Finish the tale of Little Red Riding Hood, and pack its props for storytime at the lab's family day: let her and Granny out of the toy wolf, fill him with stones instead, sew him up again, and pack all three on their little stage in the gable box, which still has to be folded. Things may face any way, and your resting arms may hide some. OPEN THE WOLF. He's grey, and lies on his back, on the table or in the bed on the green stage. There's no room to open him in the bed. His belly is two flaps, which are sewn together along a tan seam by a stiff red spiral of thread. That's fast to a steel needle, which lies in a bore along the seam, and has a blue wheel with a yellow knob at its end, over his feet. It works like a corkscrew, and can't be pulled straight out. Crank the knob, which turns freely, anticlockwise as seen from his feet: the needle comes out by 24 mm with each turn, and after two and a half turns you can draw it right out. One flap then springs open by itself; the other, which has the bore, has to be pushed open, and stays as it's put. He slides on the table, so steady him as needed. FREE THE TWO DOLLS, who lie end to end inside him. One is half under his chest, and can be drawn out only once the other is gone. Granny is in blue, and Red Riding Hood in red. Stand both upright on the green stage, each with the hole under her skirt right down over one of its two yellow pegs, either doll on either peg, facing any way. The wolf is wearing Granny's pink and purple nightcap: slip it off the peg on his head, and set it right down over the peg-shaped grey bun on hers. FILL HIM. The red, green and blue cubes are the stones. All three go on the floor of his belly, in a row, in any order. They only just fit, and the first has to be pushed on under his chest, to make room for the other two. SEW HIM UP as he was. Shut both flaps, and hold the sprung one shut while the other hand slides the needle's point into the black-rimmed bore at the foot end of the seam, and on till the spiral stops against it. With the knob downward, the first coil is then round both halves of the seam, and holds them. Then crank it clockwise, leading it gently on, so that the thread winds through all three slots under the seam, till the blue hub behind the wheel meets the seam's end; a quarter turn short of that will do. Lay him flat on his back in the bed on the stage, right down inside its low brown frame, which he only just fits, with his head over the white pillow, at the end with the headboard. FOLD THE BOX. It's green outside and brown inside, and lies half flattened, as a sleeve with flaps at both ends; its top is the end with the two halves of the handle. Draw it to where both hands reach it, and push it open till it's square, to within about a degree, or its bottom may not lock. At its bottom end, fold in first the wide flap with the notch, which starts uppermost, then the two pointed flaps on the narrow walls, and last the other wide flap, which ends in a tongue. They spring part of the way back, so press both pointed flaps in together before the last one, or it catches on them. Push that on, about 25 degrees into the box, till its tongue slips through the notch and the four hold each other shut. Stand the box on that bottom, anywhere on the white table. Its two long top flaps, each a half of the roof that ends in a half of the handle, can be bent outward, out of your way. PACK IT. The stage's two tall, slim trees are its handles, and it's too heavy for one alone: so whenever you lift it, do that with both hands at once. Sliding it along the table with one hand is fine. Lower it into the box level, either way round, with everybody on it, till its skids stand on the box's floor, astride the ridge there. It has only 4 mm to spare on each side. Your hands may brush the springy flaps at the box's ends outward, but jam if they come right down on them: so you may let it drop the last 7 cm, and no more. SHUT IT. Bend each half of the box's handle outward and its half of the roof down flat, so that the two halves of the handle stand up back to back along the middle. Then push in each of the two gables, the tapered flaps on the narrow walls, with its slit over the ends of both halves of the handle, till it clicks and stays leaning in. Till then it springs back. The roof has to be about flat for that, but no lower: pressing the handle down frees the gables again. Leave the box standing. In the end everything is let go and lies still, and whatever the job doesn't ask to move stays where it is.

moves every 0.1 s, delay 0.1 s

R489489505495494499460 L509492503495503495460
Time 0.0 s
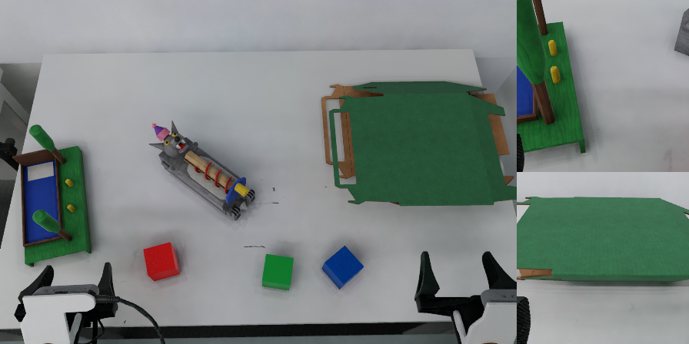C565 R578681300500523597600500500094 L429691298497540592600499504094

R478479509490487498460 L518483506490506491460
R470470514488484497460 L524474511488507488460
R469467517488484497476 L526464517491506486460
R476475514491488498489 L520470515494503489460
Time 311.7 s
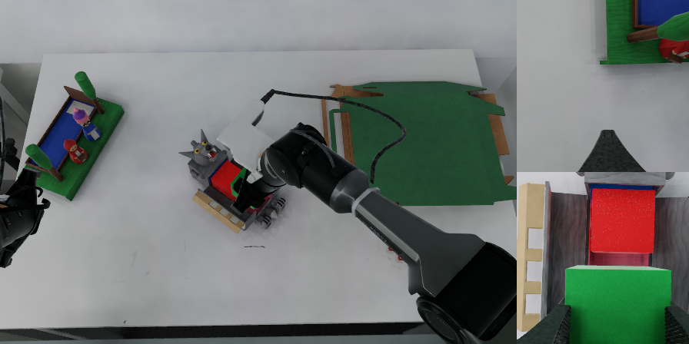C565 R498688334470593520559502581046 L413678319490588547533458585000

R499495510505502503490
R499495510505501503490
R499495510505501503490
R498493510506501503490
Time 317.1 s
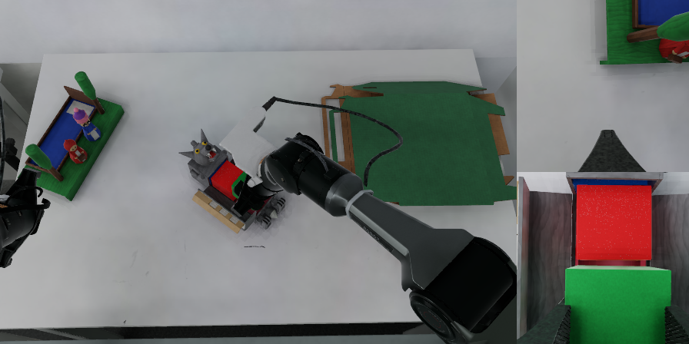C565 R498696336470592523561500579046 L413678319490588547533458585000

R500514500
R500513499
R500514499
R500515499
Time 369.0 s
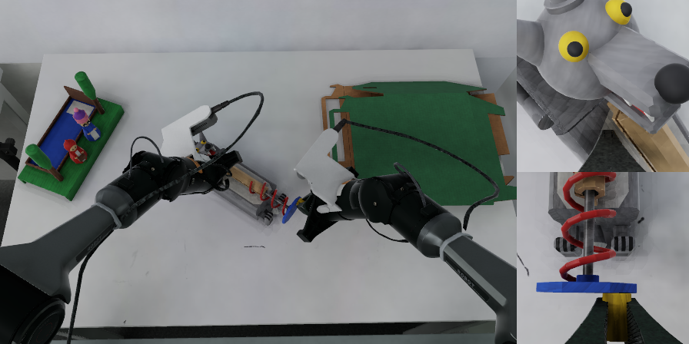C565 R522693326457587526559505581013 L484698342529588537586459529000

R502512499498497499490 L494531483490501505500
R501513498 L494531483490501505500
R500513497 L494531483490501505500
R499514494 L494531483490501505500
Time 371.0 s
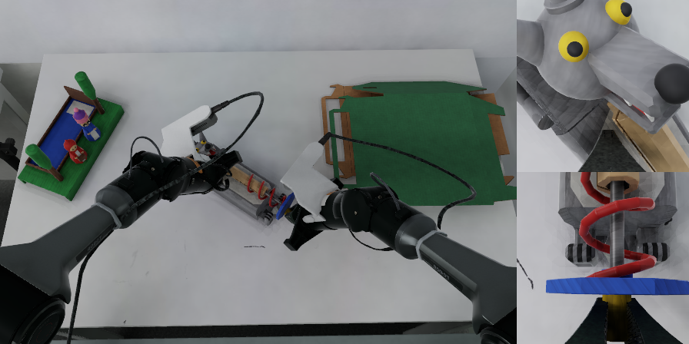C565 R517702324457587525559506581013 L484698342529588537586459529000

R498500493 L494531483490501505500
R498500493 L494531483490501505500
R498500493 L494531483490501505500
R499500494 L494531483490501505500
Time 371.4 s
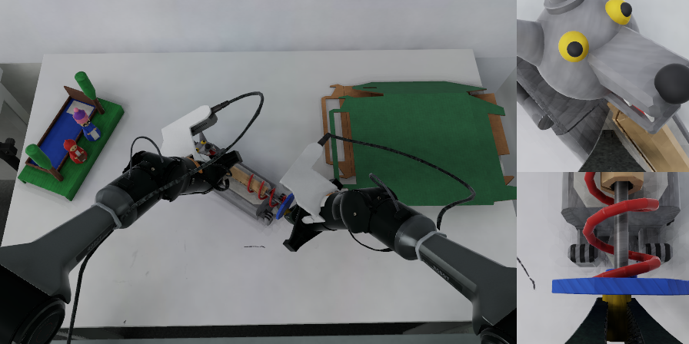C565 R516702324457587525558506581013 L484698342529588537586459529000

R500500495 L494531483490501505500
R501500496 L494531483490501505500
R501500496 L494531483490501505500
R501500496 L494531483490501505500
R500500496 L494531483490501505500
R501500496 L494531483490501505500
R501500496 L494531483490501505500
R501500496 L494531483490501505500
R501500497 L494531483490501505500
R501500497 L494531483490501505500
R501500497 L494531483490501505500
R501500497 L494531483490501505500
R501500497 L494531483490501505500
R501500497 L494531483490501505500
R501500497 L494531483490501505500
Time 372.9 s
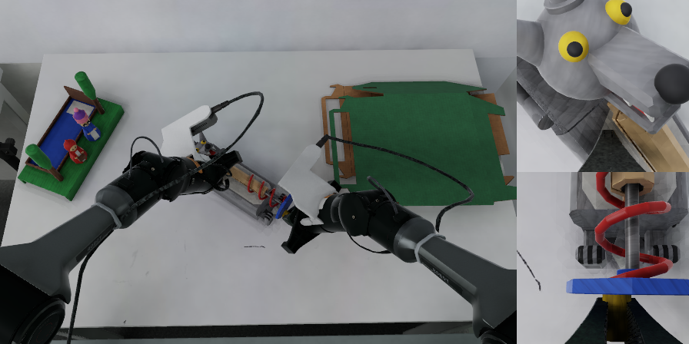C565 R515702323456586525558506581013 L484698342529588537586459529000

R501500497 L494531483490501505500
R501501497 L494531483490501505500
R501501498 L494531483490501505500
R501502498 L494531483490501505500
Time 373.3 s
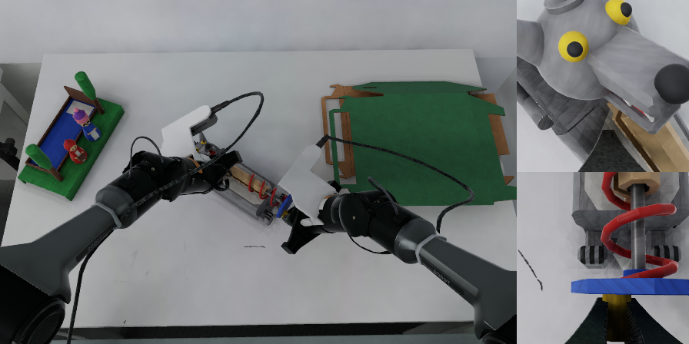C565 R515701323456586525558506581013 L484698342529588537586459529000

R501502498 L494531483490501505500
R500501496 L494531483490501505500
R498499494 L494531483490501505500
R496497492 L494531483490501505500
R495495492 L494531483490501505500
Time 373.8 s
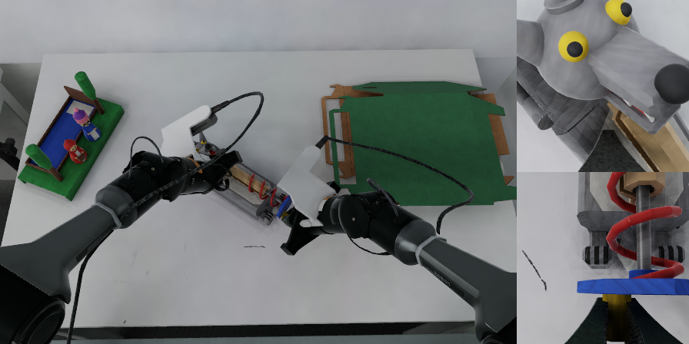C565 R515701322456586525558506581013 L484698342529588537586459529000

R494493493 L494531483490501505500
R494491494 L494531483490501505500
R495489496499499500490 L494531483490501505500
R496487498 L494531483490501505500
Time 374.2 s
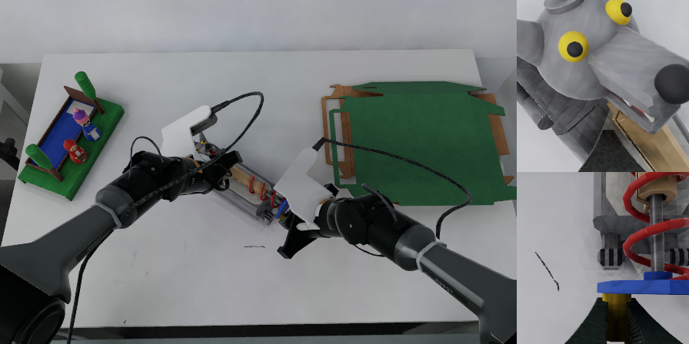C565 R514699320456586526558505581013 L484698342529588537586459529000

R496486500 L494531483490501505500
R497485503 L494531483490501505500
R499485506 L494531483490501505500
R500485508 L494531483490501505500
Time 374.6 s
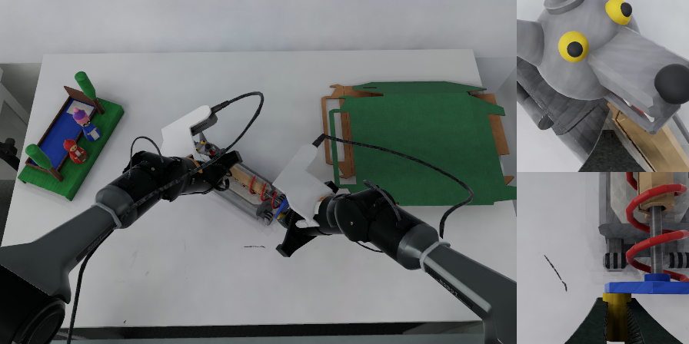C565 R513695320456587524558507581013 L484698342529588537586459529000

R501487511 L494531483490501505500
R503488512 L494531483490501505500
R504490514 L494531483490501505500
R504493515 L494531483490501505500
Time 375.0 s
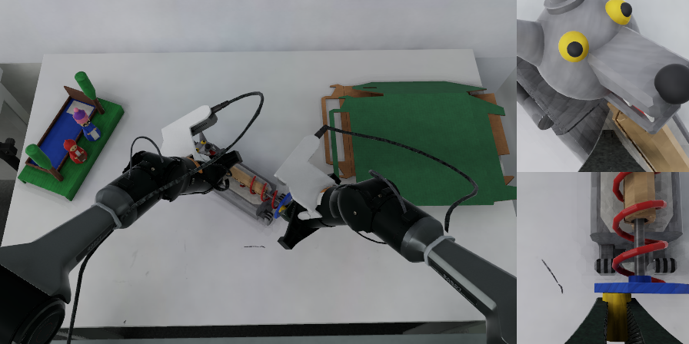C565 R514692322456587524558507581013 L484698342529588537586459529000

R504497515 L494531483490501505500
R504499515 L494531483490501505500
R504502514 L494531483490501505500
R503505513 L494531483490501505500
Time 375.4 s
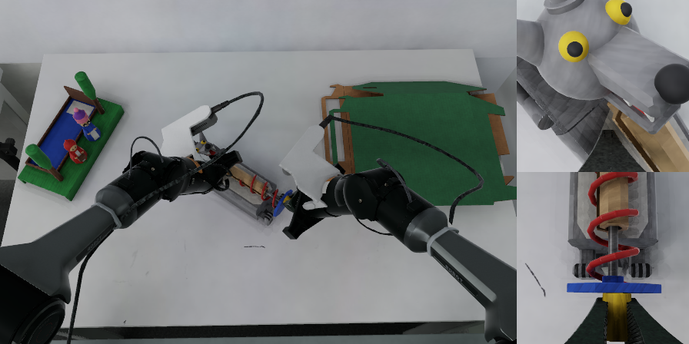C565 R516691326456586525558506581013 L484698342529588537586459529000

R502507512 L494531483490501505500
R502509511 L494531483490501505500
R501511510 L494531483490501505500
R500512508 L494531483490501505500
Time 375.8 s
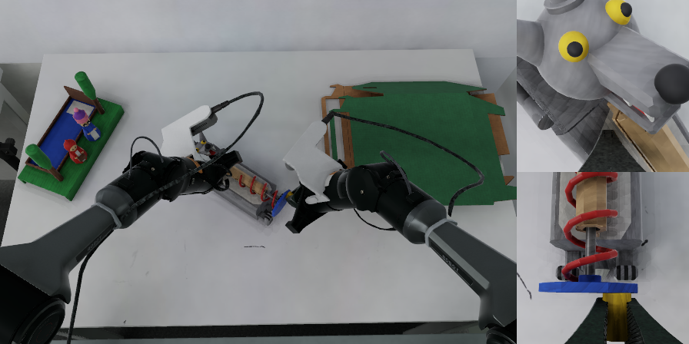C565 R517693329456586524558507581013 L484698342529588537586459529000

R499513505 L494531483490501505500
R498515503 L494531483490501505500
R497516500 L494531483490501505500
R495516498 L494531483490501505500
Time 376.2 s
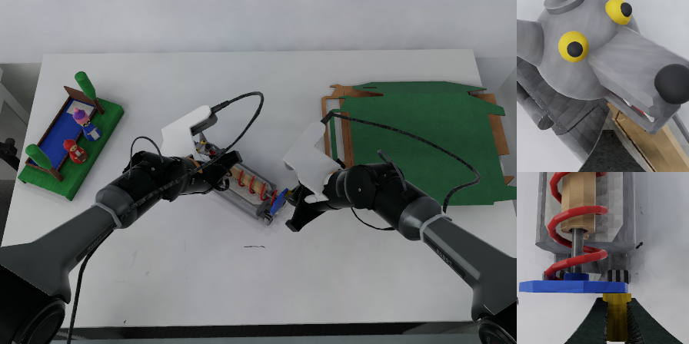C565 R517697331456586525558506581013 L484698342529588537586459529000

R492514496 L494531483490501505500
R491512494 L494531483490501505500
R493508496 L494531483490501505500
R493506495 L494531483490501505500
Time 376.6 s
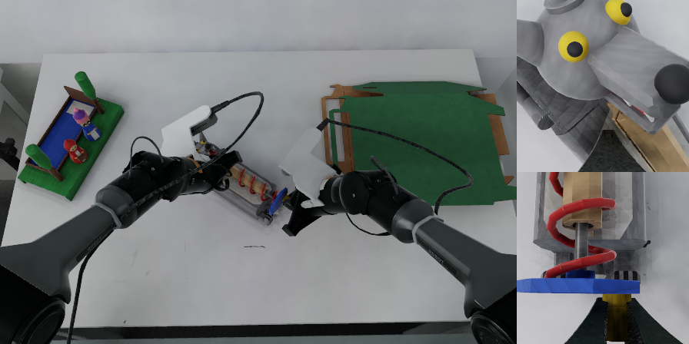C565 R516700330456586525558506581013 L484698342529588537586459529000

R492505494 L494531483490501505500
R492504494 L494531483490501505500
R491503495 L494531483490501505500
R491501495 L494531483490501505500
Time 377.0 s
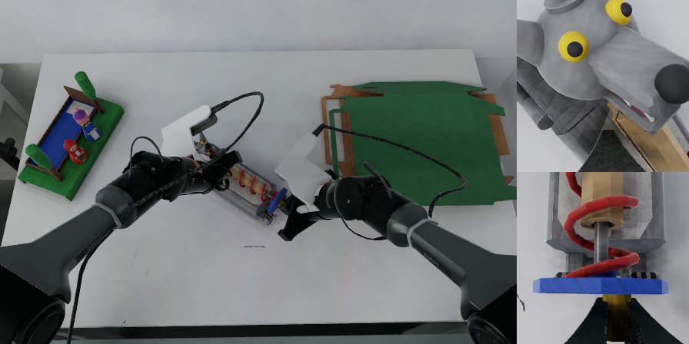C565 R514702328456586524558507581013 L484698342529588537586459529000

R492500496 L494531483490501505500
R496500499 L494531483490501505500
L494531483490501505500
L494531483490501505500
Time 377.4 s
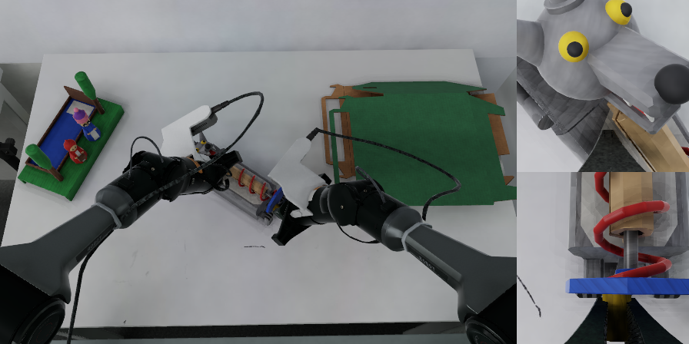C565 R511702326455586524558507581013 L484698342529588537586459529000

L494531483490501505500
L494531483490501505500
L494531483490501505500
L494531483490501505500
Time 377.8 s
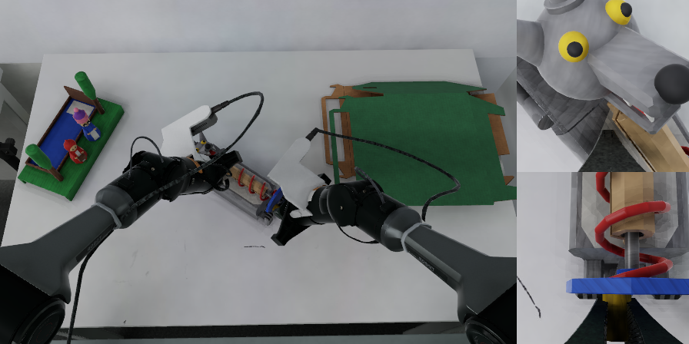C565 R511702326456586524558507581013 L484698342529588537586459529000

L494531483490501505500
L494531483490501505500
R497499499 L494531483490501505500
R495497497 L494531483490501505500
R493495495 L494531483490501505500
R492493494 L494531483490501505500
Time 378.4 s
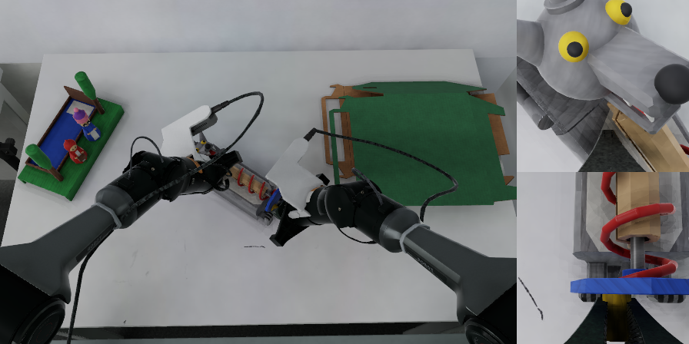C565 R510701326456586525558506581013 L484698342529588537586459529000

R492490493 L494531483490501505500
R492488494 L494531483490501505500
R493486496500500501490 L494531483490501505500
R494484497 L494531483490501505500
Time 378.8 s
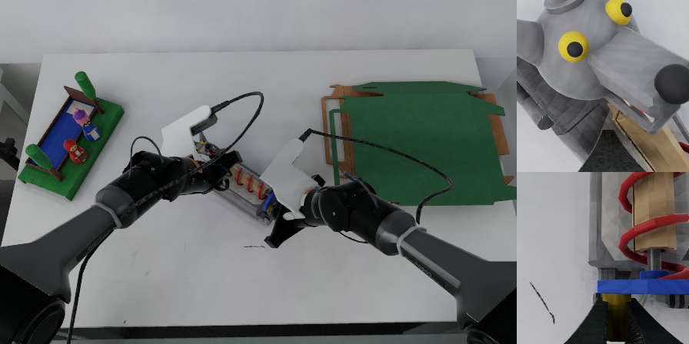C565 R508700325457587525558506581013 L484698342529588537586459529000

R496483500 L494531483490501505500
R497482502 L494531483490501505500
R499483505 L494531483490501505500
R500483507 L494531483490501505500
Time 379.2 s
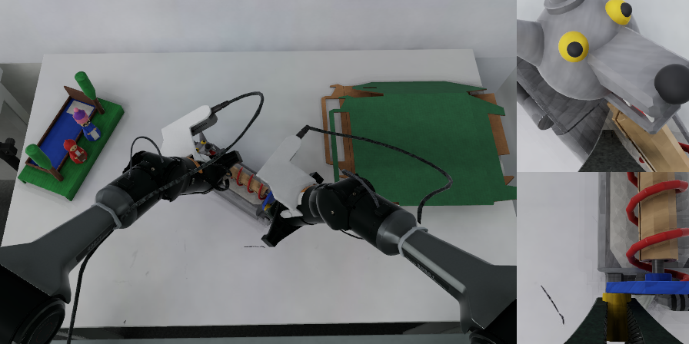C565 R507696324457587524558506581013 L484698342529588537586459529000

R502484509 L494531483490501505500
R503484512 L494531483490501505500
R504487514 L494531483490501505500
R505489515 L494531483490501505500
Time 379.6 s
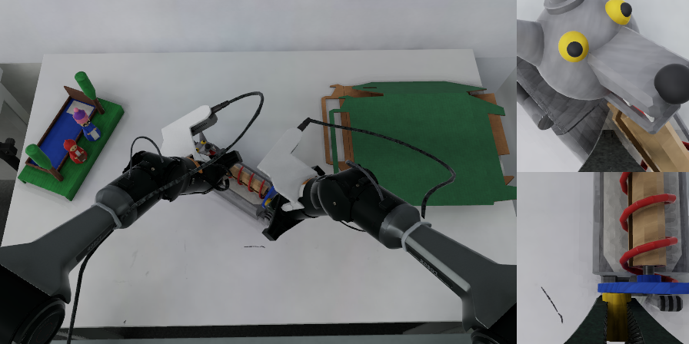C565 R508693326457587523558507581013 L484698342529588537586459529000

R505494515 L494531483490501505500
R505498514 L494531483490501505500
R504501511 L494531483490501505500
R504503509 L494531482490501505500
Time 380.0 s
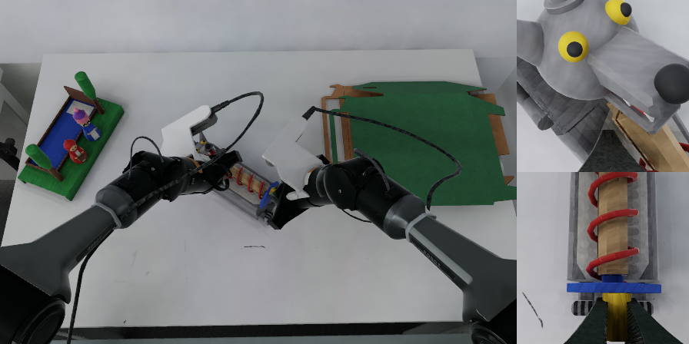C565 R510691330456586525558505582013 L484698342529588537586459529000

R503503506 L494531483490501505500
R502505505 L494531483490501505500
R502506505 L494531483490501505500
R502507504498501501490 L494531483490501505500
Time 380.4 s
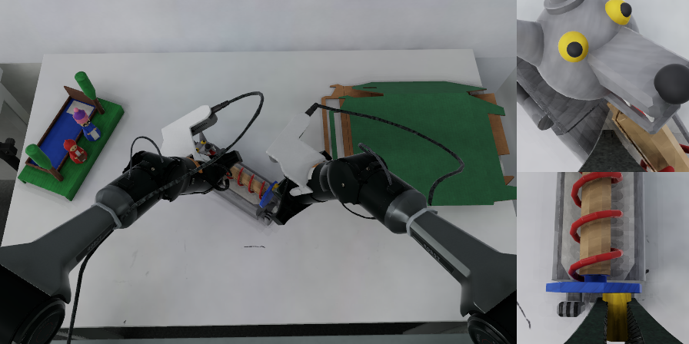C565 R511692332456586525557505582013 L484698342529588537586459529000

R501505502 L494531483490501505500
R500503501 L494531483490501505500
L494531483490501505500
L494531483490501505500
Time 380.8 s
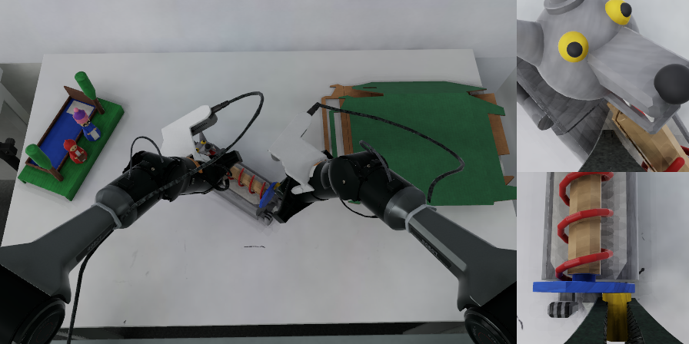C565 R512694333456587525558506581013 L484698342529588537586459529000

L494531483490501505500
L494531483490501505500
L494531483490501505500
L494531483490501505500
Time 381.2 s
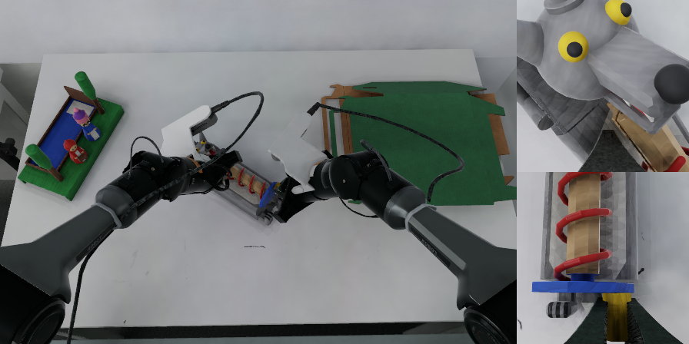C565 R512694334456587525558506582013 L484698342529588537586459529000

L494531483490501505500
L494531483490501505500
L494531483490501505500
L495517489494501504500
L496503495498500502500
R500500500 L497491501502500500500
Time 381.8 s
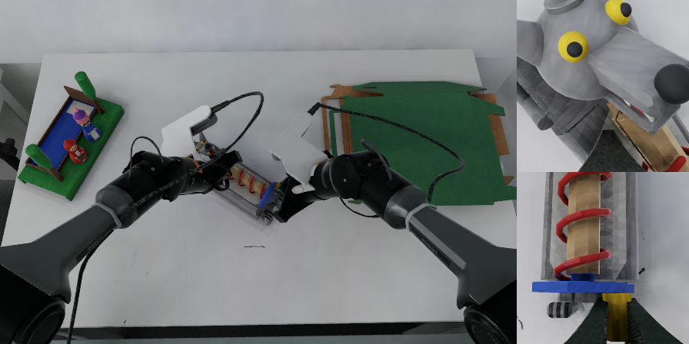C565 R512694333456586524558507581013 L484698342529588537586459530000

L498492500
L498488498
L497486496
L494475492500500500514
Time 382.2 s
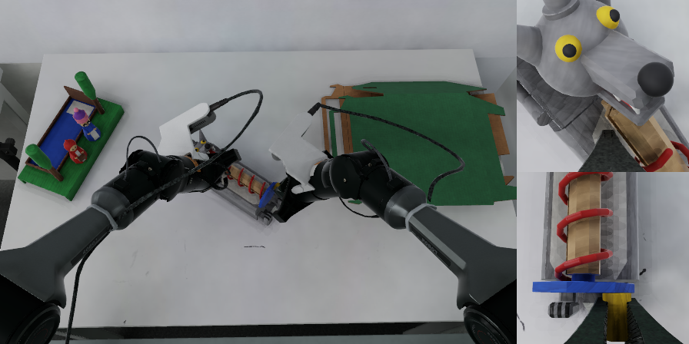C565 R512694333456586524558507581013 L483695342529588538587459528000

L491468489499499501506
L492474490
R498501497500504500490 L482483500499494506533
R496501495501507500490 L471489508499489510537
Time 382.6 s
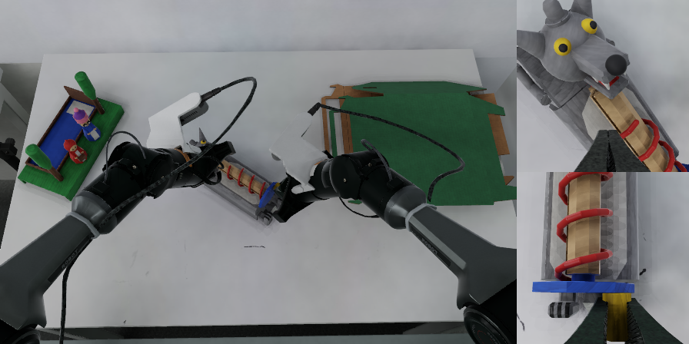C565 R512694333456586524558507581013 L481685341529587540587459528010

R498500496501507500490 L474495508499490509523
R498499496502509500490 L470498512500488511505
R496498494502510500490 L466500516500486513500
R498498496502509500490 L472501513499488511500
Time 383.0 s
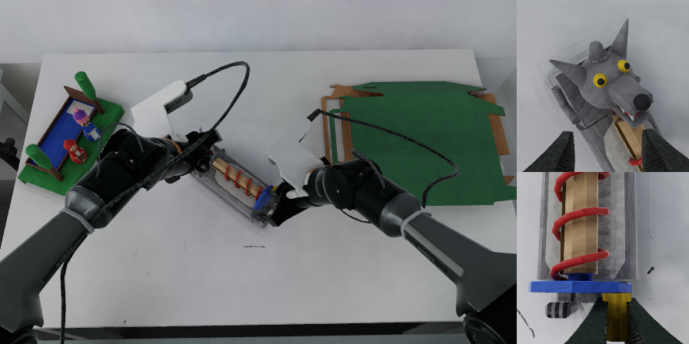C565 R510695331458586527564507577013 L473681344515589544586467538040

R498497496502510500490 L468503515498486512500
R497497496502512500490 L465504516498484514500
R499497498503510500490 L470505512498487512500
R499498497502510500490 L467504513498485514500
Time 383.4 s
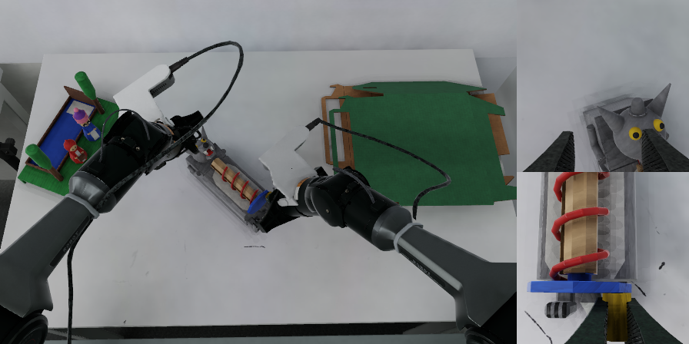C565 R508695329461587531571507570013 L464679350498589546582475551040

R498498497502511501490 L464503515498484515500
R499498498502509501490 L468503512498486513500
R499498498502509500490 L469503510498487513500
R500498498502508500490 L471502509498488512500
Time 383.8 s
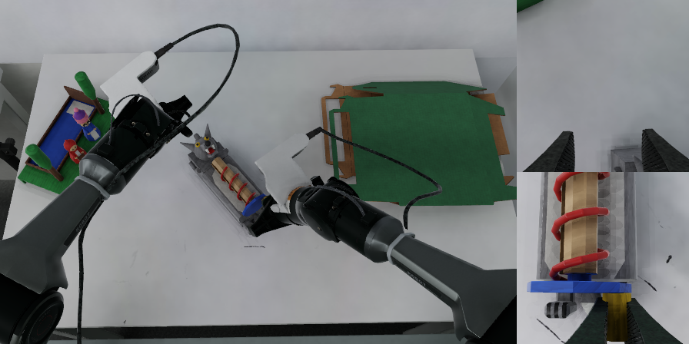C565 R506695327464587535578507562013 L457679356483588545576483563040

R500498498502508500490 L471502508498489512500
R500498498501506500490 L472502506498490511500
R501497499502504499490 L477502503498492510500
R500497498502506499490 L482502500497495509500
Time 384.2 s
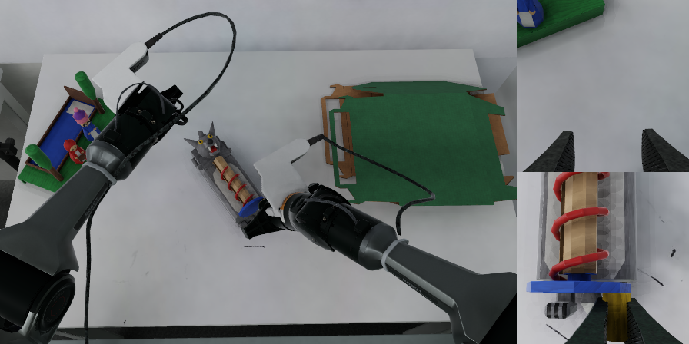C565 R505695325467586538583508556013 L451679360472586543570487570040

R499498497501507499490 L486502498497497507500
R498497497501509499490 L487502496497498507500
R497497497501508498490 L487502496497498507500
R498498497501509498490 L488503496497498507500
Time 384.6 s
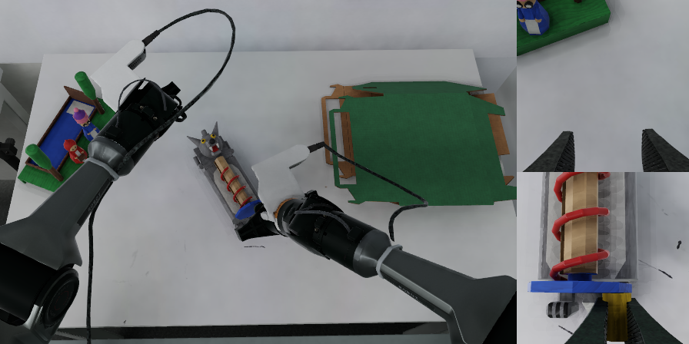C565 R503695323469586540587509548013 L450678361470586542569488572040

R499500498501509498490 L488502496497498506500
R501500500501506498490 L488502496498498506500
R504501502502504497490 L488502496498498506500
R506501504502502496490 L488503495497498506500
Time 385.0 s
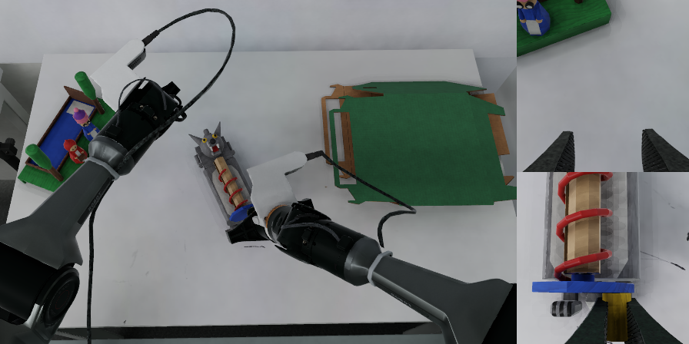C565 R501694322471586541590511541013 L450679361470586542568488572040

R507500505502501496490 L488502495497499507500
R507500505502501496490 L488502495497499507500
R507501505502501496490 L489503495497498506500
R507501505502501496490 L489502495498498506500
R507500505502501496490 L488502495497498507500
R507500505502501496490 L488503495497499507500
R507500505502500496490 L489502495497499507500
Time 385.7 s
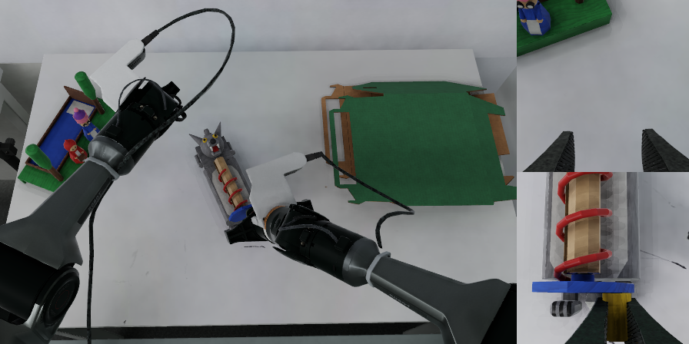C565 R501694321472586542591510541013 L450679361470586542568488572040

R507501505502500497490 L489502496497499506500
R507501505502500496490 L489503496498499506500
R507501505502500496490 L489502496498499506500
R507501505502500496490 L489503496497499506500
R507501505502500496490 L489503495497499506500
R507501505502500497490 L489502496498499506500
R507500504502501497490 L489502496498499506500
R506499504 L489503495497499506500
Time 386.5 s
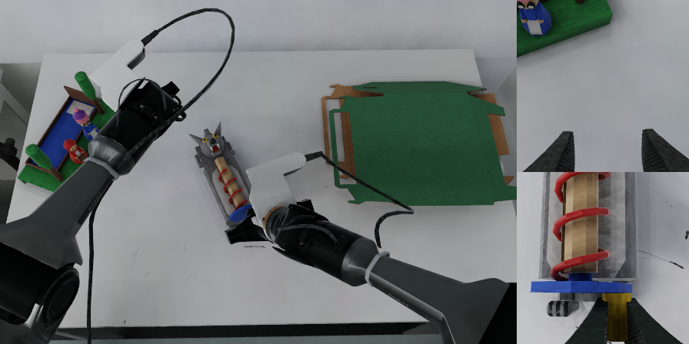C565 R501695322473587542591509541013 L450678361470586542568488572040

R505499504 L489503496497499506500
R504499503 L489503496498499506500
R504499503 L489503496498499506500
R504499503 L489503495497499506500
R504499503 L489503495497499506500
R504499503 L489503496497499506500
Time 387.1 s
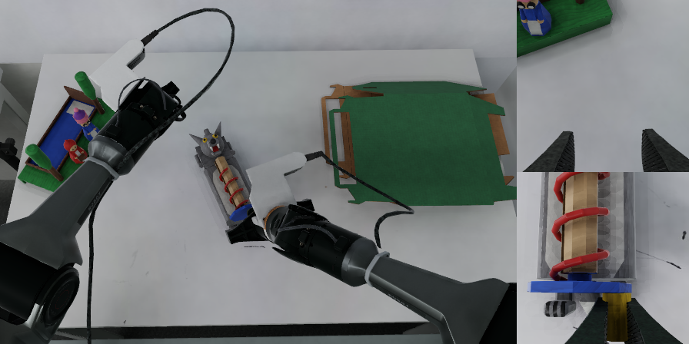C565 R501695322473587542591508541013 L450678361470586542568488572040

R504499503 L489503496498499506500
R503499503 L489503495498499506500
R502499502 L489503495497499506500
R502499502 L489503496497499506500
